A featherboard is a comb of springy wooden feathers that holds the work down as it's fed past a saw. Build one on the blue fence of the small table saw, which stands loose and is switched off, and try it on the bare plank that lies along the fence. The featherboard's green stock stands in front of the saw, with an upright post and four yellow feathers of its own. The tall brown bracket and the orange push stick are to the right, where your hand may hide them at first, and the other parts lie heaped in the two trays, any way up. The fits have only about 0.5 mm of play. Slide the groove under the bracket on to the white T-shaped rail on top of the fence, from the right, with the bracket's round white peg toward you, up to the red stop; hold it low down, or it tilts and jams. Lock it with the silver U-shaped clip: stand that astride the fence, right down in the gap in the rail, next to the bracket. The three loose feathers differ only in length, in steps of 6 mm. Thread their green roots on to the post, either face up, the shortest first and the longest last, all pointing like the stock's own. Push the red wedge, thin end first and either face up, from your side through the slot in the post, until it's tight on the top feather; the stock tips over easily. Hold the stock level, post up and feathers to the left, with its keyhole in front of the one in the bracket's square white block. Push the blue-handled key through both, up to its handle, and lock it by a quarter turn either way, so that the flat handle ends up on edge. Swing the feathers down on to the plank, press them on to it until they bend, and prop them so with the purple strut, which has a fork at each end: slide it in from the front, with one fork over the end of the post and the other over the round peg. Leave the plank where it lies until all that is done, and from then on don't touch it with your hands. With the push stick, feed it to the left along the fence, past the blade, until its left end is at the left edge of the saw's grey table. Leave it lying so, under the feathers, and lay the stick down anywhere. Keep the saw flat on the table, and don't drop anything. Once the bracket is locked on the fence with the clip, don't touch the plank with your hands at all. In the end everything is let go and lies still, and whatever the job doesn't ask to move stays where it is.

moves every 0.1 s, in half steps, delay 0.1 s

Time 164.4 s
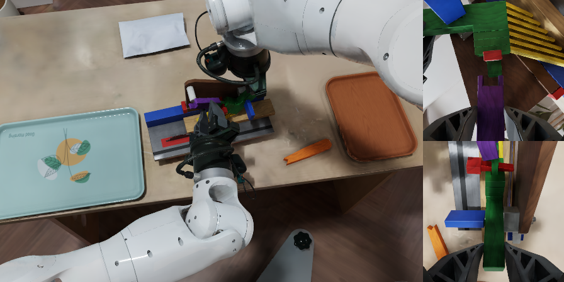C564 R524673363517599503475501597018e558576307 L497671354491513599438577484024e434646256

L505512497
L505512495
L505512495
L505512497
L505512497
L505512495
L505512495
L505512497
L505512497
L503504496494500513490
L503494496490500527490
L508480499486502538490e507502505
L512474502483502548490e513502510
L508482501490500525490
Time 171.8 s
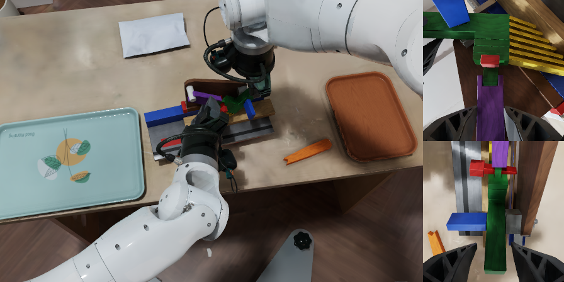C564 R524673363509600501475501597031e562577307 L496672357507524597442580485024e429648246

L500500500500500500510
hold
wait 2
R498476500
R496454499
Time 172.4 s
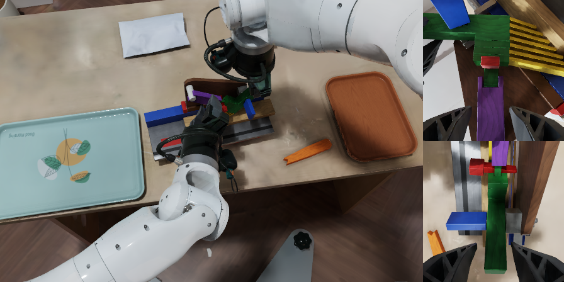C564 R524672363510600501475502597031e565576307 L497672357508524597442580485035e429648246

R526466488499498510508 L499494482
R558492474495496520508 L497490463
R592526463490494527505 L474494440
R603546458488490531500 L448498428
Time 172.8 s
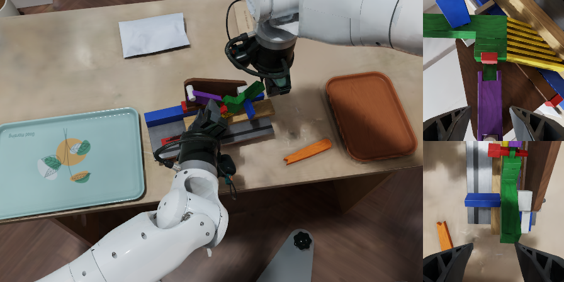C564 R534670360497600499471500596039e578574304 L494671351507524597442580484035e424646241

R609562455488492531500 L424506425
R603570454487492533500e611558459 L416506425
R599580455485492532500e590570460 L409510427e435446416
R595584459487494533500 L411508427e441438417
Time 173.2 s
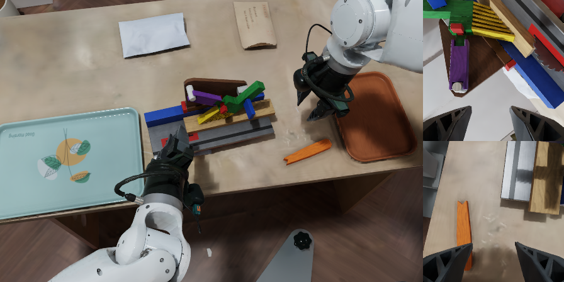C564 R555683351474596489463501593039e599581297 L476672336507523597442580485035e411636228

R579570469490494525500 L408512424
R566558475491498519500 L407510426
R534530487495500509500 L428510439
R515512496 L446508454
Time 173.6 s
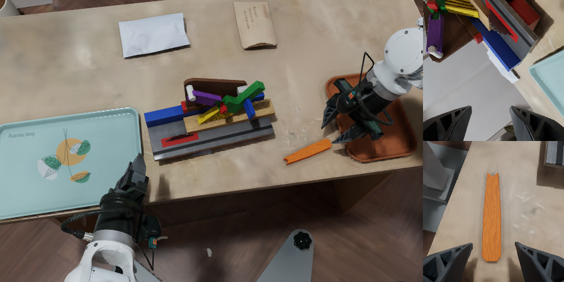C564 R569695346461591483460500592039e606590293 L458675322507524597442580485035e401623216

L475502476e491474479
R496498499 L493500491e500496486
R496498499 L503498496
R496498499 L504498499
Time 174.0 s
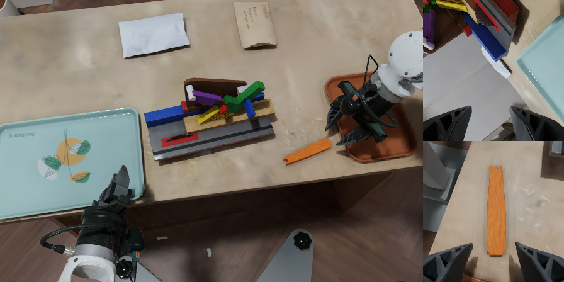C564 R569695346461591483460500592039e607591293 L454675319507524597442580484035e399618213

L506498501
L504498501
hold
hold
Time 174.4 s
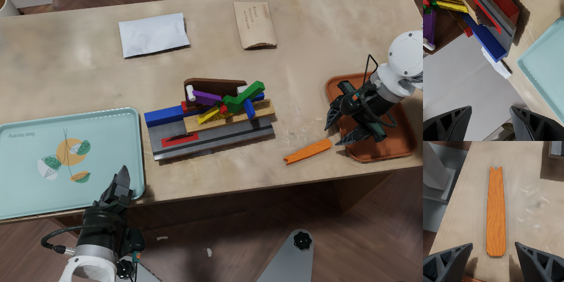C564 R568695346461590483460500592039e606592293 L454675319507524597442580484035e399619213

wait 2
R484532496 L529500512501502496505
R471562492 L557502524501502490505
R476560486 L589506539502504484500
R487542490 L606512549503504482500
R496520497 L614510552503504480500e580602521
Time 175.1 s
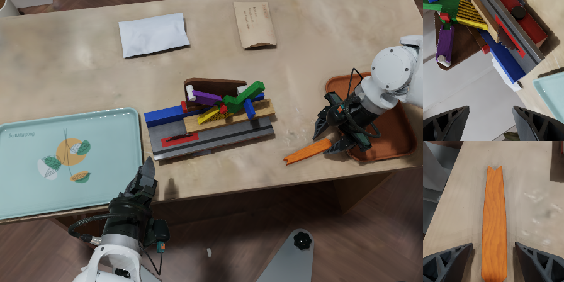C564 R563705344461590482460500592039e603596296 L472675326513522597451586487040e408633216

R500508500 L612510552503506480500e585592524
R503502505502500500461 L608512554503504480500
R502502502502500500461 L610512554503504480500
R504502501500500500476 L616512553503506480500
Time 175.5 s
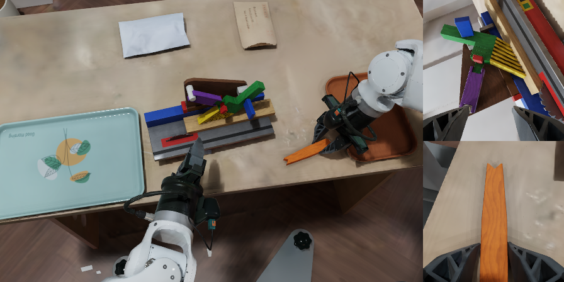C564 R563706344461590482459500591023e602597296 L497676336520517597464593492040e425650223

R504502501500500500478 L614514552503506480500
R504502501500500498478 L593514543500504484500
R502500500500500498478 L574514535499502490500
L538510519
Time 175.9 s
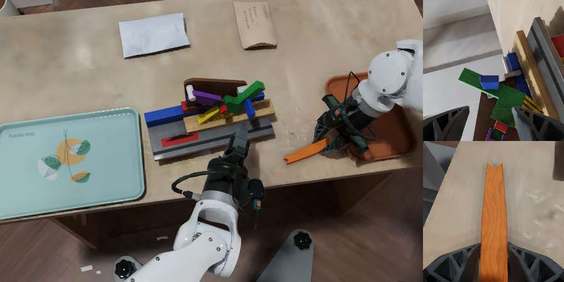C564 R563706344461590483459500591023e602597296 L515677344525512596475597494040e439657230

L509508505
L496508501
L498508502
L498508500
L498506500
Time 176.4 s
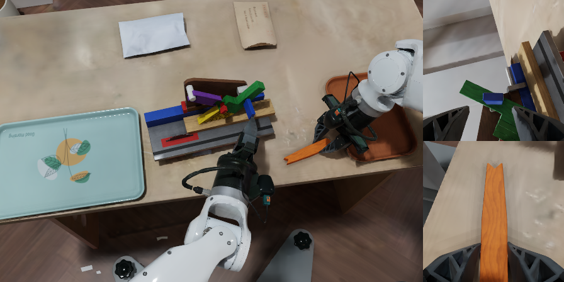C564 R563706345461590483459500591023e602597296 L518678346525512596476597494040e443658232

L500504500
L500504500
hold
hold
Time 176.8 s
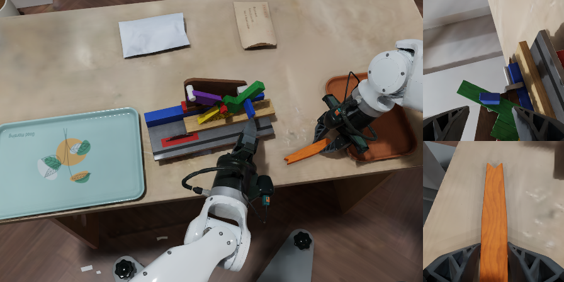C564 R563706345461591483459500591023e602596296 L518678346525512596476597494040e444658233

hold
R500482500 L503502519497500504500
R500464500 L507506537497500508500
R498442528500510502490 L510502544499500508500
R497430552500518500490 L509504540
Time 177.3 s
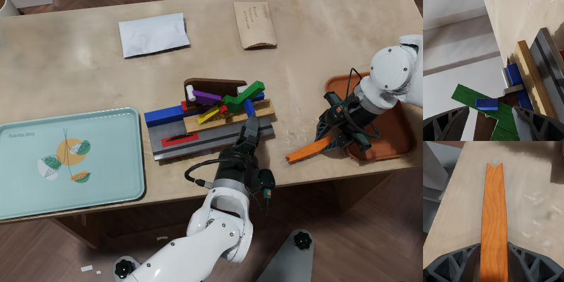C564 R564700345461591482462502592023e602595296 L519680352525515596473596492040e445658236

R491450592504526501490 L505500523
R482478613504530501490 L499500508
R485500595502526498490 L500500502500500500461
R488506573500520498490 L500500502500500500461
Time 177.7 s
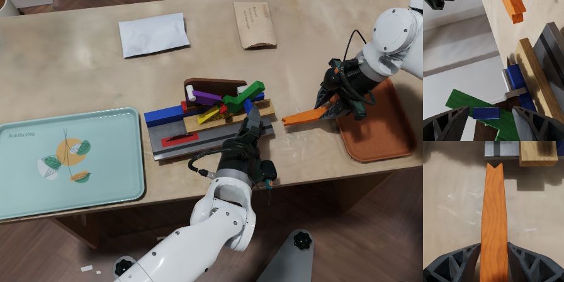C564 R562694362460591490478501598023e596595300 L520680354525515596472596492032e447658239

R493504537500512500490 L500500502500500500476
R496502514 L498500500500500500479
L498500500504500484479
L498500500509500467479
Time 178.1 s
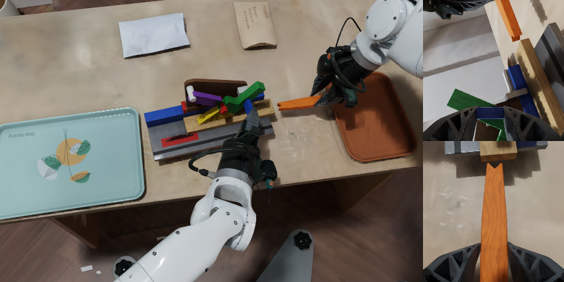C564 R561695369461592493485501599023e589600303 L520679354526513596476597493022e449658238

L498502500510498461490
L498502500510498461490
L498502500505500478490
hold
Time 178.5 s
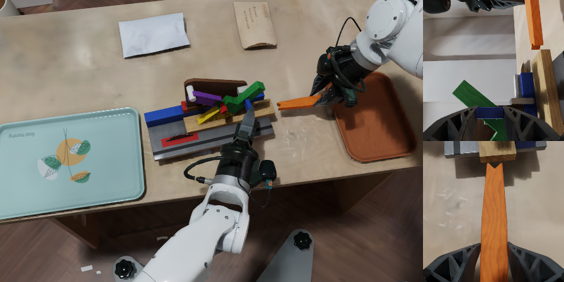C564 R561694369460591493485501599023e589600303 L520679355527501596500600499022e452660235

L500502500500500500519
L500502500500500500519
L500500500500500500515
hold
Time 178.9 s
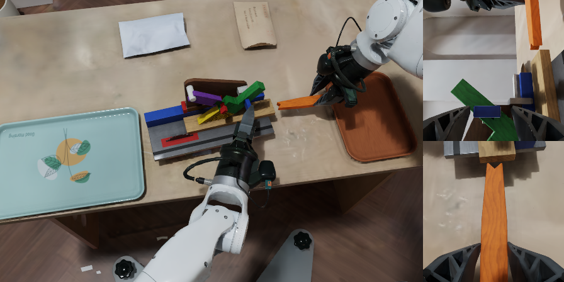C564 R561694369460591494485500599023e589600303 L520680355527501596500600499038e453660234

hold
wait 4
L495498481
L489498460
L487502452
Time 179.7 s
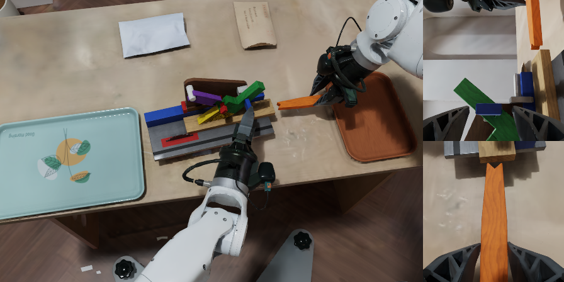C564 R561694369460591494485500599023e589600303 L519680352527500596501600499039e452660233

L489500452
L494498471
L499500490
hold
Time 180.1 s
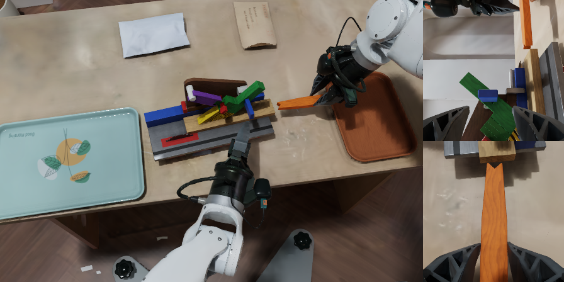C564 R561694369460591494485500599023e589600303 L517680345527501596501600499039e447660227

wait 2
R488500498 L471496488499498508500
R476502497 L445494476498496516500
R466500495 L413492461496494526500
R464498495 L393490455494494531500
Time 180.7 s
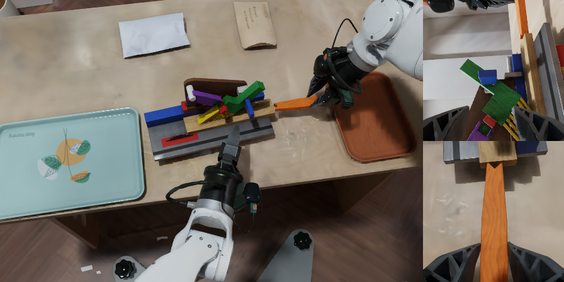C564 R558695369460591494486501599023e589599303 L509679342525504597492600498039e440657224

R461498492 L384488451494494531500
R459498490 L386484450496496532500
R455500488 L386486450493496533500
R453500487 L386488451493494533500
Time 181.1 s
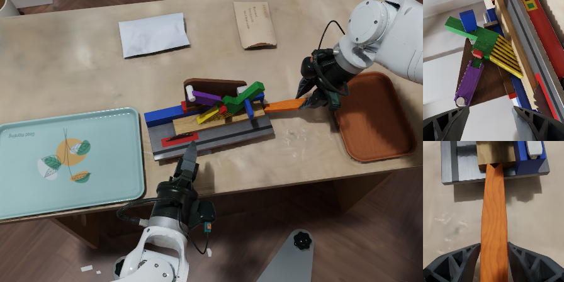C564 R550695367460591494486501599023e589598303 L482678330518516597465593491039e418643215

R451500487 L388486452496494532500
R449500487 L386488450494494531500
R453498489 L407492459494496527500
R457496490 L428494468495498522500e466434481
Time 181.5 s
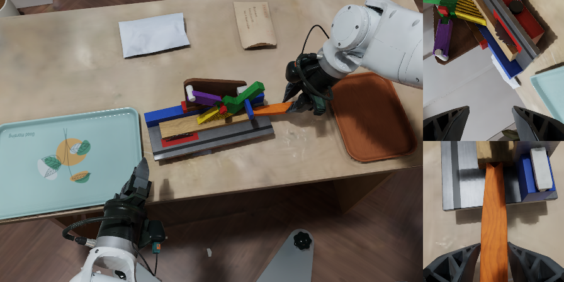C564 R544695365460592494486501599023e588596303 L461676322510522597448584487039e405628210

R463496493 L462498483496498512500e488470482
R469498494 L491500493
R478498497e500506500
R486496498e502508498
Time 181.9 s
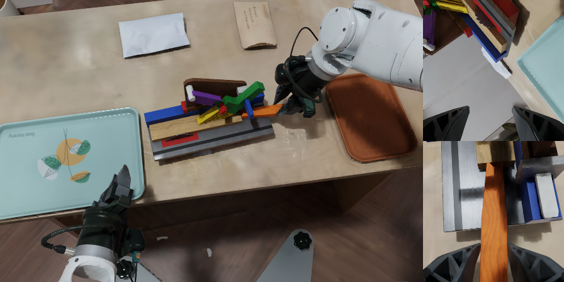C564 R538695364460592494485500599023e587596304 L454675319507524597442580484039e401621207

R490498497
R494500497
R494500497
R494500497
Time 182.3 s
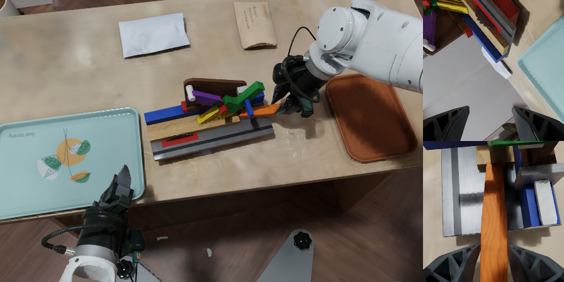C564 R538695364460591494486500599023e588597303 L454675319507524597442580484039e401621207

R496500499
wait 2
R522500505
R545500512
R580500523
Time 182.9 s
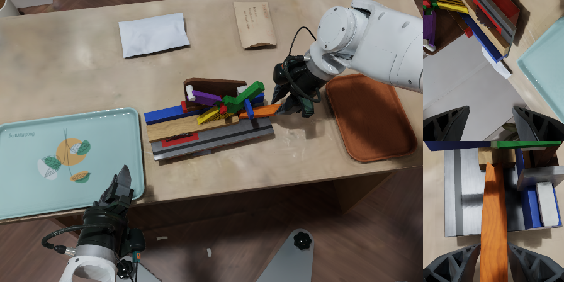C564 R539695364459591493484501599023e588597303 L454675319507524597442580484039e401621207

R599502526501502496490
R600504510499522496490
R590504493498540498490
R561526482500552500490
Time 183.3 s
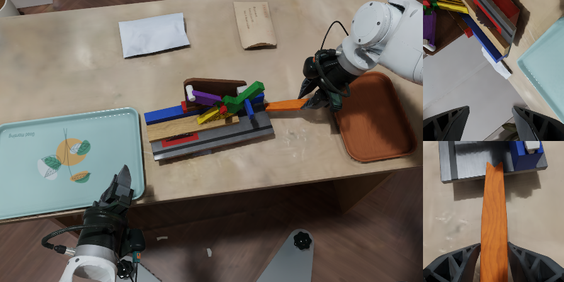C564 R556695367459591497494501600023e593598301 L454675319507524597442580484039e401621207

R535548481500562502490
R513552478498536502490e536530473
R508544487498510500490e508532489
R500522502
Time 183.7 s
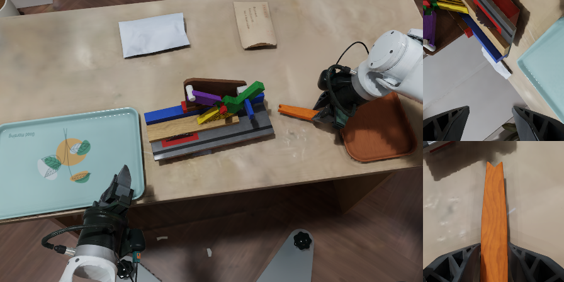C564 R562704364460591509526501597023e604600294 L454675319507524597442580484039e401621207

R504508503
R504500503502502500516
R504500503502502500516
R506500501500500500512
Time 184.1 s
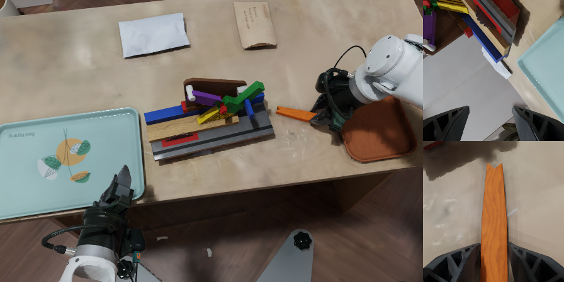C564 R562705364460591510526501597030e604602294 L454675319507524597442580484039e401621207

R506500501
hold
hold
hold
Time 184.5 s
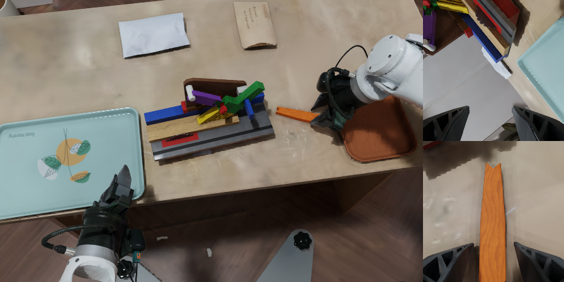C564 R562705364459591510526501597037e604601294 L454675319507524597442580484039e401621207

R508482497
R517464496
R520426499
R516402498
R508408503
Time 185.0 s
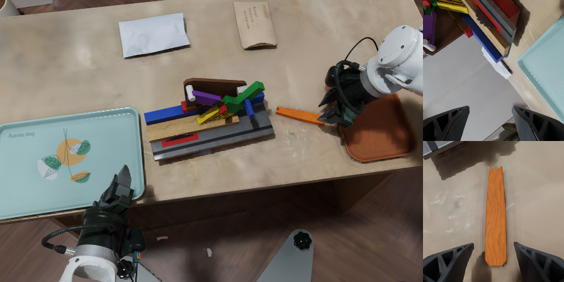C564 R566692363460591509526502596037e609596291 L454675319507524597442580484039e401621207

R504428503
R502462500
R502486502
hold
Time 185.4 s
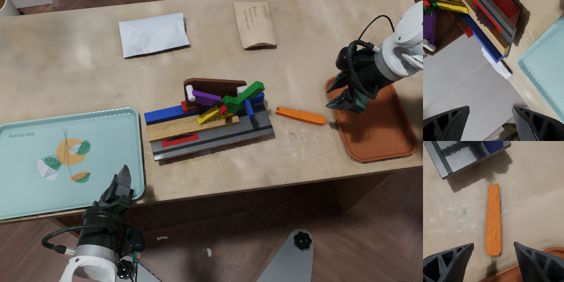C564 R566684363460591510526501597037e612591289 L454675319507524597442580484039e401621207

hold
hold
hold
hold
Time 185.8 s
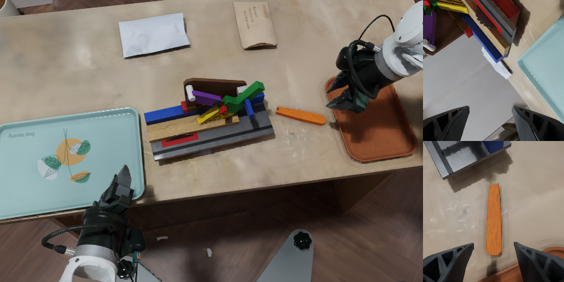C564 R566683363460591510526501597037e612591288 L454675319507524597442580484039e401621207

hold
hold
hold
hold
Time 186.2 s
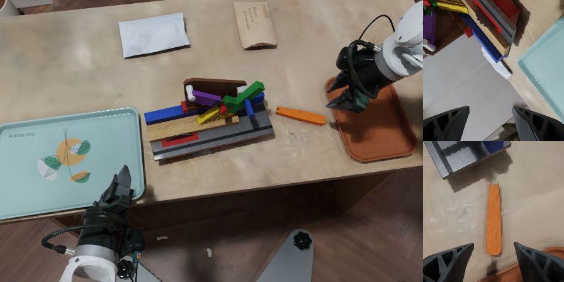C564 R566683363460591510526501597037e612591288 L454675319507524597442580484039e401621207

hold
hold
hold
hold
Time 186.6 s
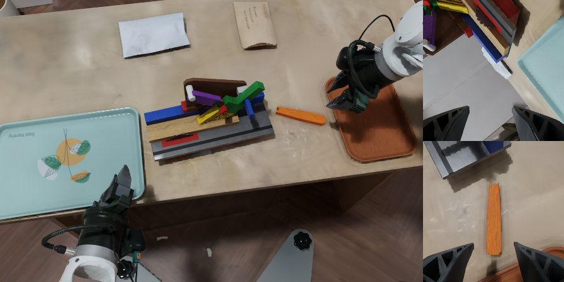C564 R566683363460591510526501597037e612591288 L454675319507524597442580484039e401621207

done
